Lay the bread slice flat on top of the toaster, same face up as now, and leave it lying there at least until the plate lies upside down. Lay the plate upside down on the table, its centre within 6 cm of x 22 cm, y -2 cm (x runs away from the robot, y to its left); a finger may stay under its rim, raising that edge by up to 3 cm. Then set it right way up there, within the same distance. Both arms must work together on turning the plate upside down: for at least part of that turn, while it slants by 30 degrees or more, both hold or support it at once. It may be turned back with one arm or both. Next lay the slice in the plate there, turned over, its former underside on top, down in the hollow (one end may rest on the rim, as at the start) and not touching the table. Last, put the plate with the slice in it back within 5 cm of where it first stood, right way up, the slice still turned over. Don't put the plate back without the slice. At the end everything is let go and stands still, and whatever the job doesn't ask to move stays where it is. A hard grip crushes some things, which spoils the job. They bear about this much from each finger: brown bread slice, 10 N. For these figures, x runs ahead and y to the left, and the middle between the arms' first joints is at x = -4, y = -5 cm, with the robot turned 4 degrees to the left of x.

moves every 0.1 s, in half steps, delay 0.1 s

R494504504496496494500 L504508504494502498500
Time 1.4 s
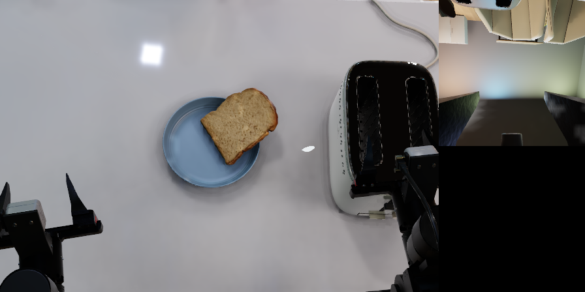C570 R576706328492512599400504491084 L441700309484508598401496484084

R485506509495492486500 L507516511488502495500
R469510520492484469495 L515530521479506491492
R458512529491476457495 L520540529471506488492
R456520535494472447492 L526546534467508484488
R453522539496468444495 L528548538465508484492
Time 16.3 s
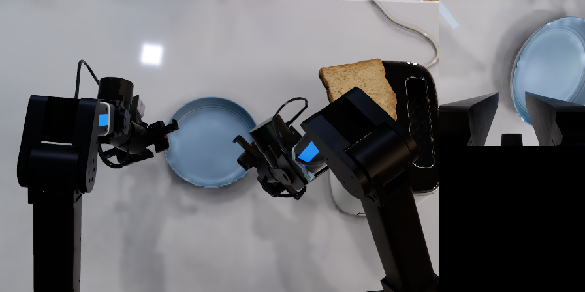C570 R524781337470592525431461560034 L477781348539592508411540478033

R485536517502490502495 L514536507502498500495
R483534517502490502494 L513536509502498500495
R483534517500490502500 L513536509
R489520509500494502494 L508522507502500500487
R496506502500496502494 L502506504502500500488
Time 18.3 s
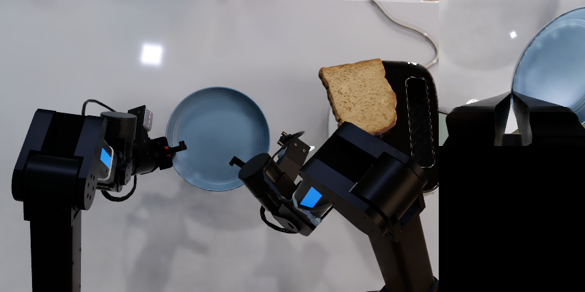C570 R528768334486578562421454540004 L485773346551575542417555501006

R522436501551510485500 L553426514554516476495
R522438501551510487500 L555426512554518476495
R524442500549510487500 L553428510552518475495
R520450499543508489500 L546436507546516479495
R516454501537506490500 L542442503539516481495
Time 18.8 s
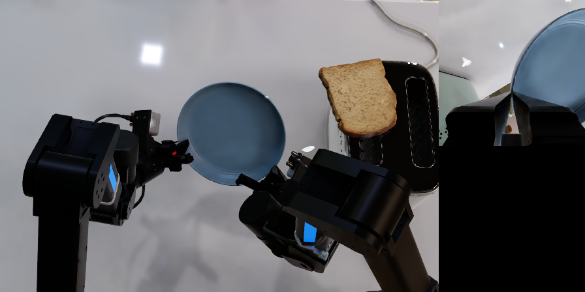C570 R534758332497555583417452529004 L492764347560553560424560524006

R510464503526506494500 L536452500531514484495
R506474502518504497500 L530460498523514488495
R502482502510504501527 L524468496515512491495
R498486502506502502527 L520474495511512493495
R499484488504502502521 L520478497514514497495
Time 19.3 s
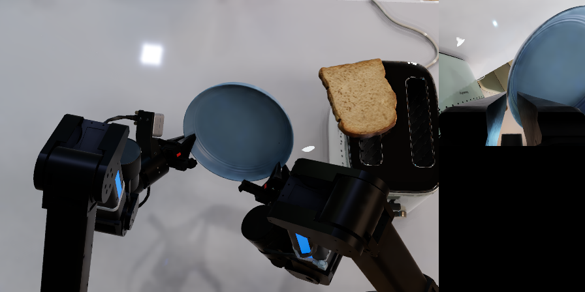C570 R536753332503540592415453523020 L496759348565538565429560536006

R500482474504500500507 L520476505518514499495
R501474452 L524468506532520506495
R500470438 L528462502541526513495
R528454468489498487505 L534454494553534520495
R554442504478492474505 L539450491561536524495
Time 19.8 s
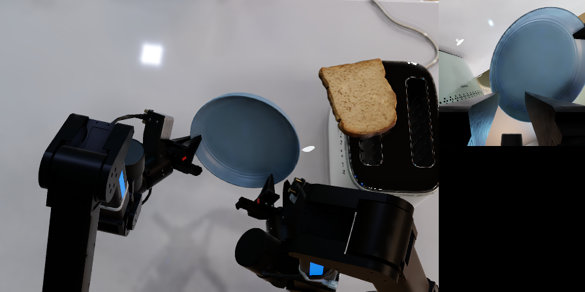C570 R535747323500539592415452521034 L499758348569536563428547552006

R568448531474480464507 L539448489563538524495
R574464537473466456505 L539448487563538524495
R576462539477456454507 L537448484565538524495
R572456535481450457505 L539446485565538524495
R570458529485450459505 L544444479565540522495
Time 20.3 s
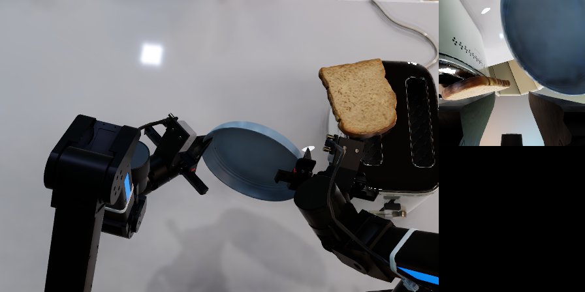C570 R551735331499553585405473515043 L504754346575530559436509576006

R567460523487450461500 L539448483565538522495
R545470515490460471500 L537450480565536522495
R524478508495470482500 L538452478565536522495
R506486502499482492500 L538454474565536520495
R498488502502490498500 L536458474565536520495
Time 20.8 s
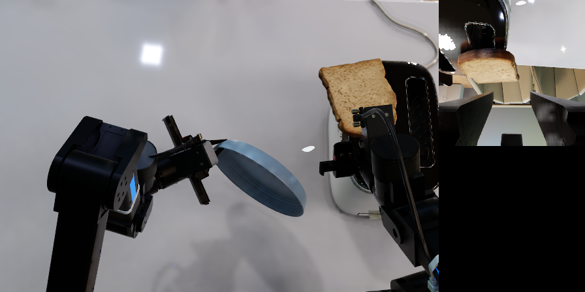C570 R567727336489563577401498487047 L512747342584523549464456583006

R496488504 L536460472565536520495
R496488504 L536460472565534520495
R496488504 L534464470563534520495
R496488504 L532468470563534520495
R496492504 L530470470563534520495
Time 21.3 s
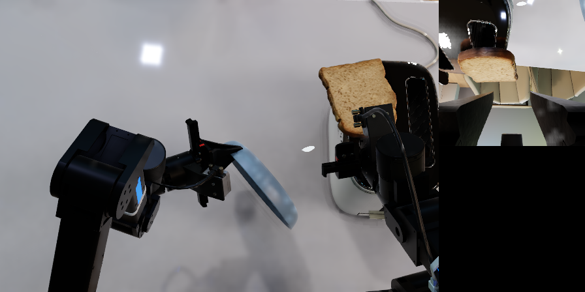C570 R567726336488563577401499485047 L518743336590521538494419559006

R498496502 L530470470563534518495
R498496502 L528474472563534518495
R498496502 L528476472561532516495
L522482477547526511495
L517488483534520506495
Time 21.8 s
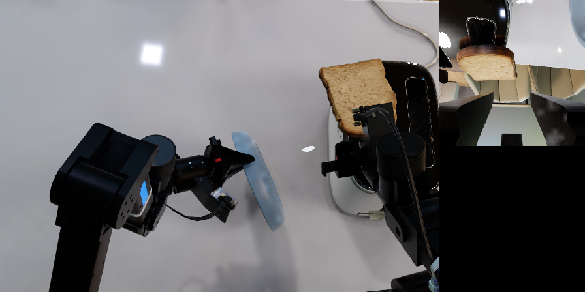C570 R566726336487562577401499484047 L524741331593524528519404519006

L513486489520514499495
L511482493512510497495
L506480494508508495495
L506480494506508494495
L506480494506508494495
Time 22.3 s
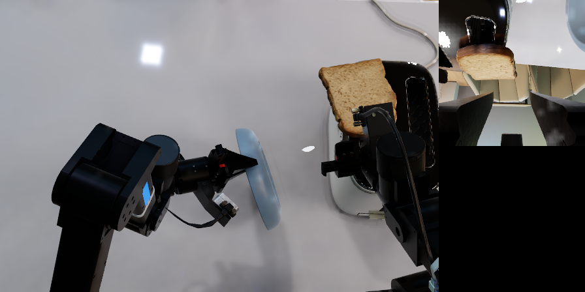C570 R566726336487562577401499484047 L525742330593525526523403509006

L506480494506508494495
L504484496504506494495
L504486500504504496495
L502492500
hold
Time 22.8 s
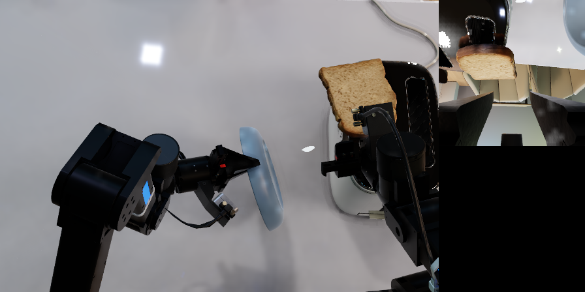C570 R566726336487562577401499484047 L525740329595522523521402506006

hold
hold
L500510500500500500507
L500520500
L498526500
L498526500
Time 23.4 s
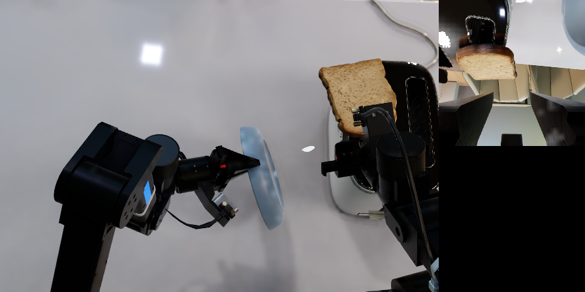C570 R566726336487562577401499484047 L526741329595521523521402505006

L500518500
L500514500
L492514497
L482514495
L467516490
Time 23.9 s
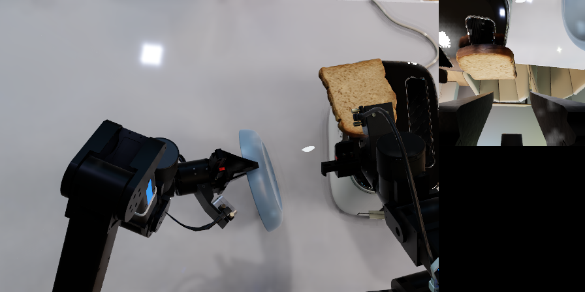C570 R566726336487562577401499484047 L525744329595521523521402505006

L457518487
L449524485
L445530484
L443536484494498504500
L443544484492496505500
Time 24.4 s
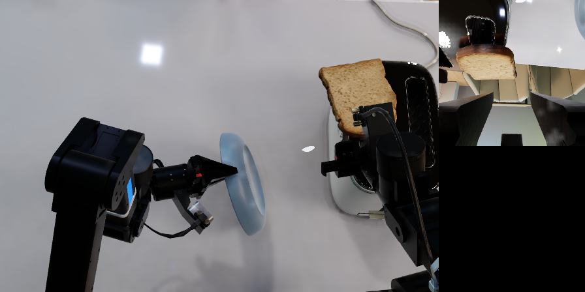C570 R566726336487562577401499484047 L516744327596518522519402501006

L439546484489494515522
L435550484484492525521
L439554482484494527529
L445560476484498527518
L452566473486500525524
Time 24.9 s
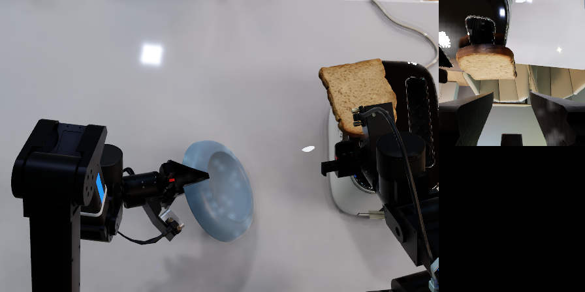C570 R566726336487562577401499484047 L502750325593528524528404504034

L456570473486500523516
L462574475486500523520
L466578476486500523513
L472580476487500521515
L476582476487500519509
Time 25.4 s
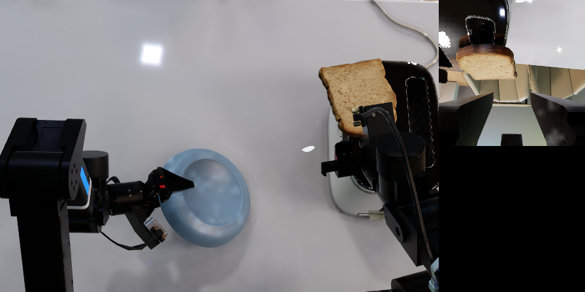C570 R566726336487562577401499484047 L492762323587543523543410507069

L484578477487500517510
L488574477487500513506
L490566477489500509500
L491558479489500507500
L493548480490500505500
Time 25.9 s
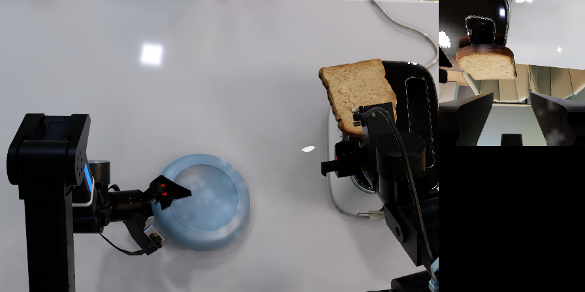C570 R566726336487562577401499484047 L489778323583552522551415509083

L495540480492500503500
L495532480492500503500
L497524480492500503500
L497518482490500503500
L497516480490500503500
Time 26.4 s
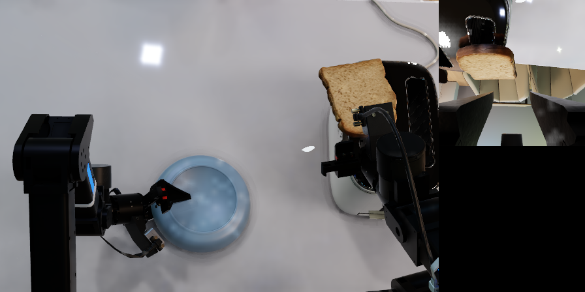C570 R566726336487562577401499484047 L488783323582553522552415509084

L497516478490500503500
L497516478490500501500
L497516480490498501500
L499510484490498501500
L499506492494498502500
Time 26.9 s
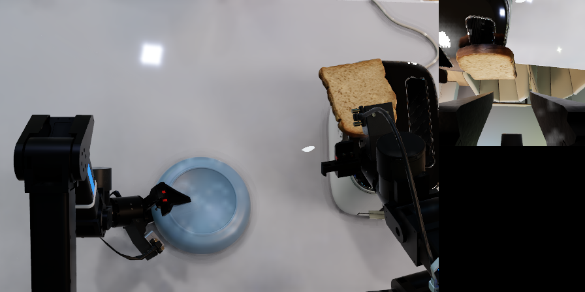C570 R566726336487562577401499484047 L488785321582554521553416511084

L498506494
L498506494
L498506494
L498504494
L498504494
L498504496
L498504498
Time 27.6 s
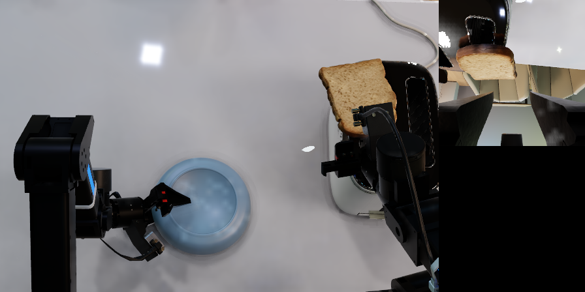C570 R566726336487562577401499484047 L488785321582554520552416512083

L498504498
L500504498
L500504498
L500492498
L502482498
L506454502502502496493
L513426513509502489493
L523406522513504481487
L531400520514504475490
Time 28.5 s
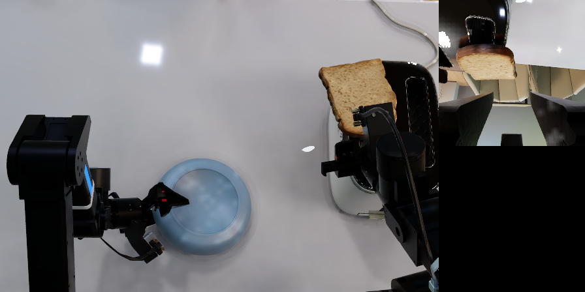C570 R566726336487562577401499484047 L488778319580556520554418517076

L541400519514506469482
L547402519516506467486
L557406524518506467476
L562408526518506469482
L568414527516506469479
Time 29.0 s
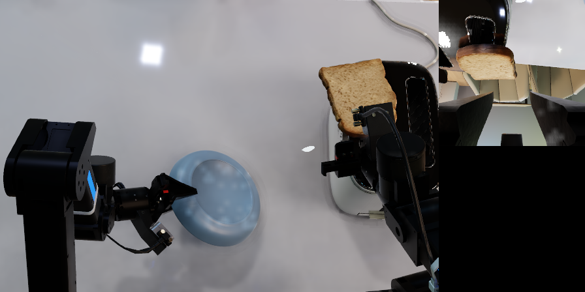C570 R566726336487562577401499484047 L496762321588542522540410515045

L572418527516506471487
L569430523516506475483
L559448520513504479488
L545458519513502483494
L531466514513502489500
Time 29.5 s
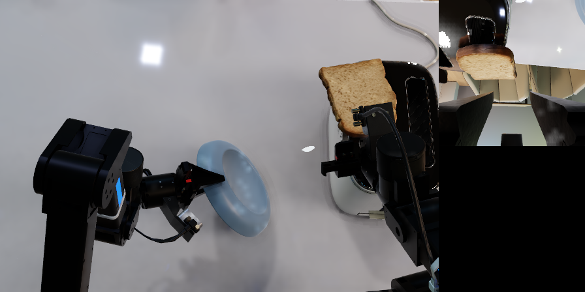C570 R566726336487562577401499484047 L510751325593527523525404511018

L523470510513504491500
L522474507511504493500
L520474507510504495490
L516474507510504495490
L512474507512506495488
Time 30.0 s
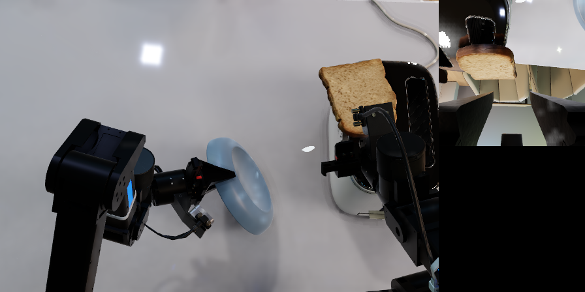C570 R566726336487562577401499484047 L515749326594525524523403511013

L510474505512506495490
L508472503512506495491
L508472503514506495491
L508458503515506493491
L508444503515508493491
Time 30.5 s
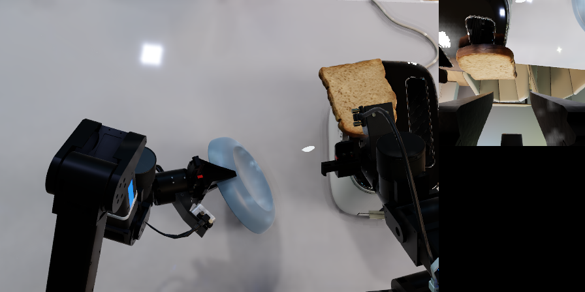C570 R566726336487562577401499484047 L515749326594526525523403512010

L508450503512508495491
L506466500512508495491
L506478498510508495491
L506476500512508495491
L506476500512508495491
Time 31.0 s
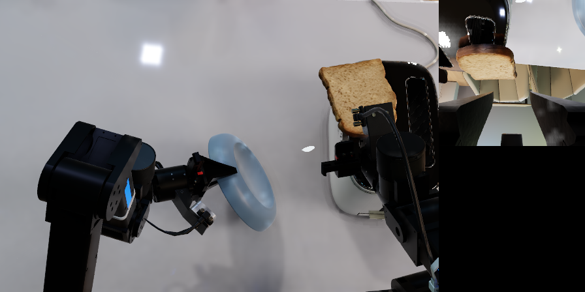C570 R566726336487562577401499484047 L515745327594526525523403512010

L506476500515508493491
L506478500512506495491
L502486502508502497491
L500496500
hold
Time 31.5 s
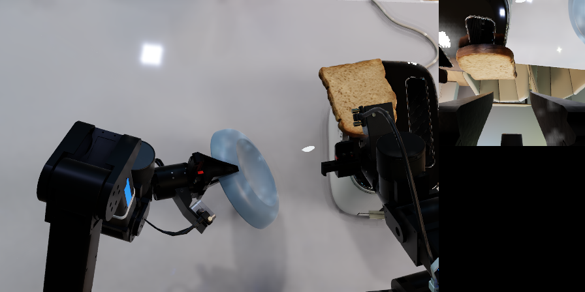C570 R566726336487562577401499484047 L516742327595522523521402506010

hold
hold
hold
L496496502492498499491
L494492502484494499491
L486494505468486496491
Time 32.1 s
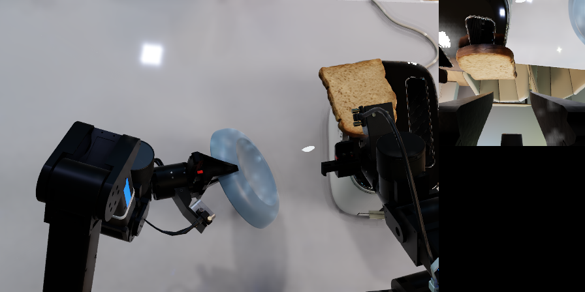C570 R566726336487562577401499484047 L516742327595522523521402506010

L480500507454478495491
L471508510442472494491
L469512512438472494491
L469518510438470494491
L470520506436470494491
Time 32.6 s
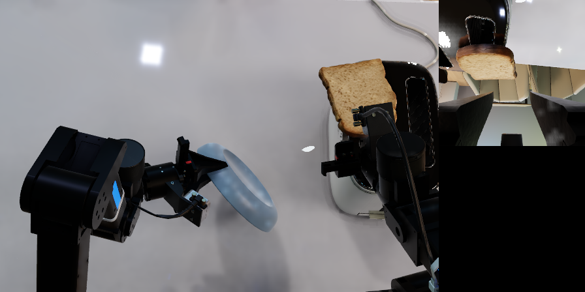C570 R566726336487562577401499484047 L510742328592527530512411545010

L470524504436470492491
L468524504437470490491
L468528502436470492491
L468528500436470492491
L468532498436468492491
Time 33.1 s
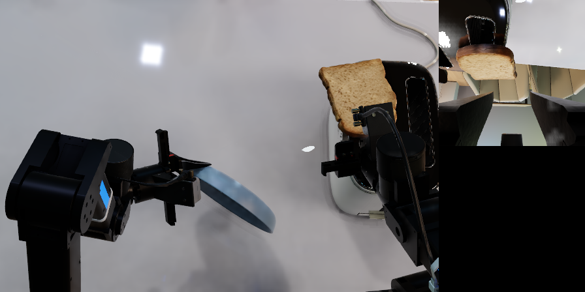C570 R566726336487562577401499484047 L503747330586537535493441581010

L470536496439468490491
L470538494438468492491
L470542492436468492491
L471550490434468492491
L473552488436468492491
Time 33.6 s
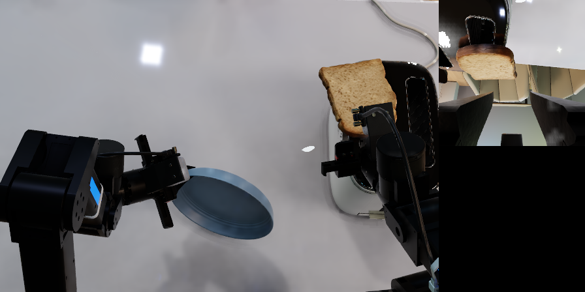C570 R566726336487562577401499484047 L495755330579549537468482593010

L475554484436468494491
L475554482436468494491
L475554480436466492491
L475554478436466492491
L479552479436466492491
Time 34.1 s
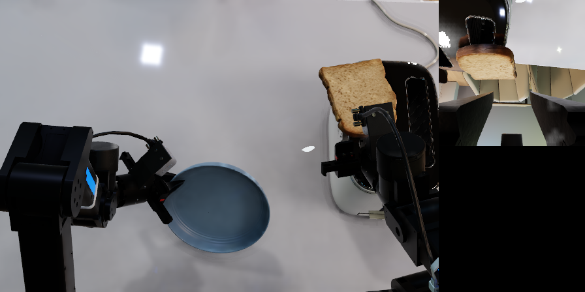C570 R566726336487562577401499484047 L489767328572562532445523580010

L482552477436466492491
L482550475436466492491
L482548473436466492491
L482546473436466492491
L484544471439466490491
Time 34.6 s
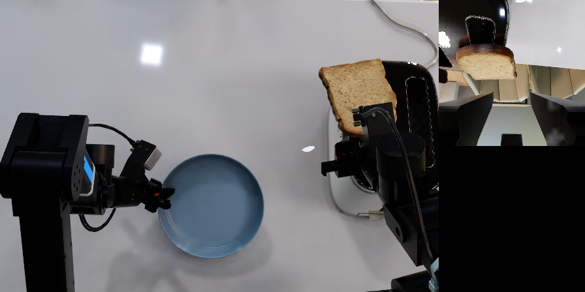C570 R566726336487562577401499484047 L484777326567570523430552549010

R498502506497502492500 L486542469439466490491
R493504510495504486500 L488542469441466490491
R493510520486512469500 L496536472455476491491
R492516526479518454500 L500530474466484492491
R492520528480522445500 L503526478480492493491
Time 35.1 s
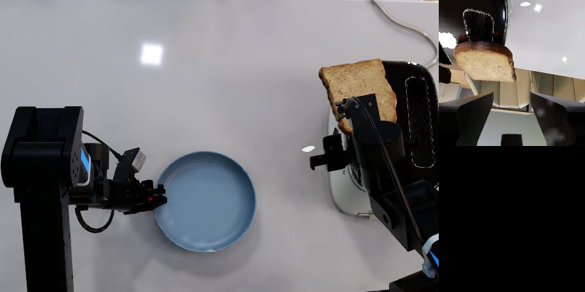C570 R563726339497568574402511485047 L479788323566575511425566504010

R494522526480524441500 L505524482488498493491
R494524526484524439500 L507518484492500493491
R494522524486522437500 L509514487494502494491
R497526520488520435500 L509508487494502494491
R499526520490520433500 L507506486494502496491
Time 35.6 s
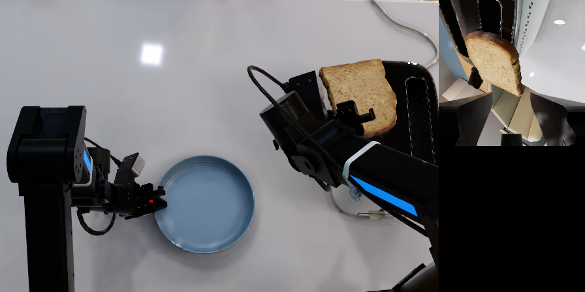C570 R557732348539569561415553494047 L479793323566574510425566499010

R501528518491518431500 L505502484494502496514
R505528516491518431500 L503500484494502498505
R507526517491514431500 L499498484491500509508
R509524517491510429500 L493496483488500525500
R511520519490502435500 L491494485486500535508
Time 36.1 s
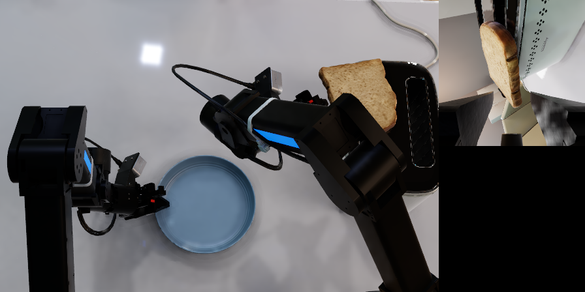C570 R554740355575544550451587497047 L479792323565575509424565499019

R513518521490498441500 L489496483485500539506
R515508519493496457500 L485498479485498539509
R521502515492496469500 L481498479485498539507
R515496509495498484500 L483504481486498527500
R508496503497498490500 L483508481489498517500
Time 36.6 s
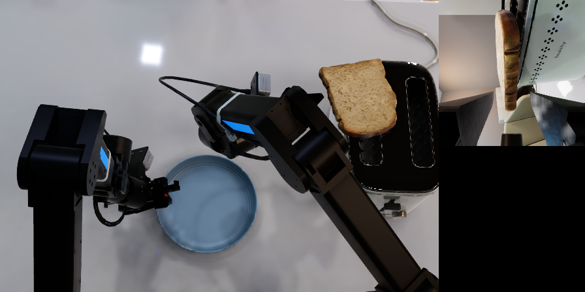C570 R556745360585521548480598493047 L479789323545589506411546496031

R504498498497498492500 L485510479491500511500
R504498498497498492500 L487508481491500509500
R504500496497498492500 L489508483493502508500
R504500496497498492500 L489508483493500508500
R504500498496498496500 L491506487496500506500
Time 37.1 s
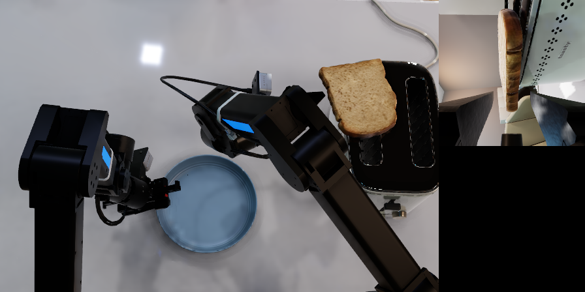C570 R556744360586519548482598493047 L478790322542591504409542494031

L495504492
L498502496
R500496502
hold
hold
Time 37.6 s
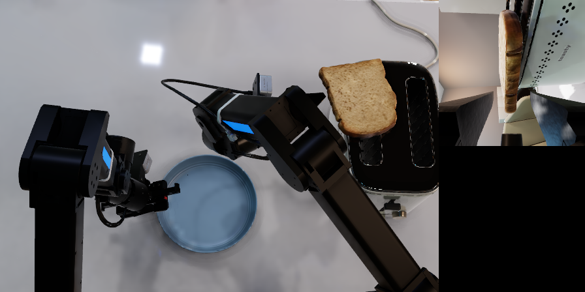C570 R557745359586518549484598491047 L477790321540592503409540494031

hold
hold
hold
R514500507
R527502514
R537502519
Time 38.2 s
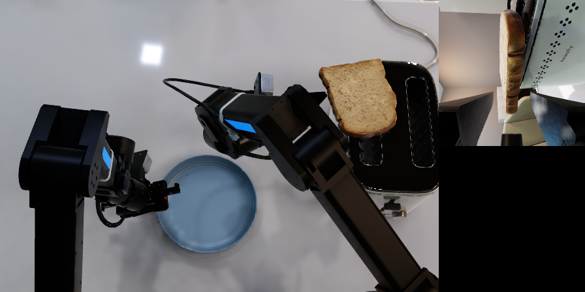C570 R558744360586518549484598491047 L477790321540592503409540494031

R535504520
R531504522
R531504522
R519502515500498500495
R503498508502498500495
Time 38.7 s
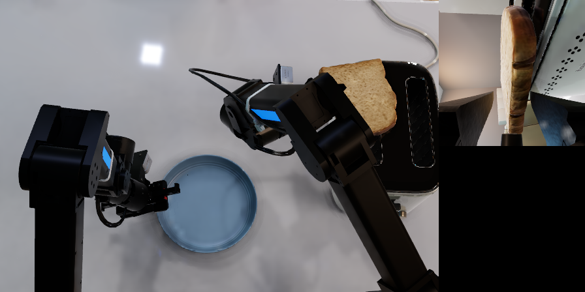C570 R567745364586518548484598491047 L477790321540592503409540494031

R496494504500498500494
R498490502500500500494
R500488502502500500494
R500488500502500500494
R502486502502500500494
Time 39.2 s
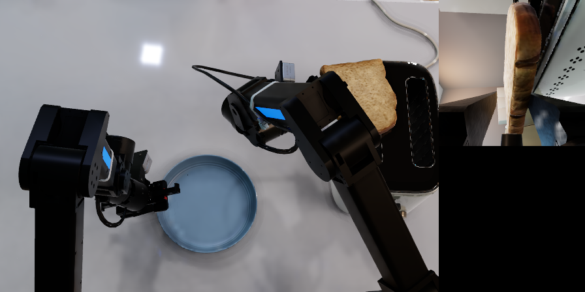C570 R567743365586518548484598491037 L477790321540592503409540494031

R504486502502500500494
R504488502500500500494
R502492504500500500494
R500494504502500500494
R500494502502500500494
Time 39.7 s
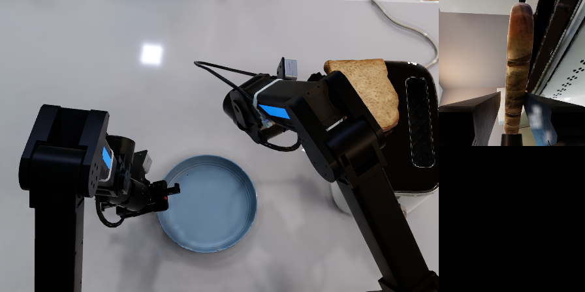C570 R568741365586518548484598491028 L477790321540592503409540494031

R500482502502498500494
R500470502502498500494
R484462501503500508495
R470460498503500516495
R447460488502498534500
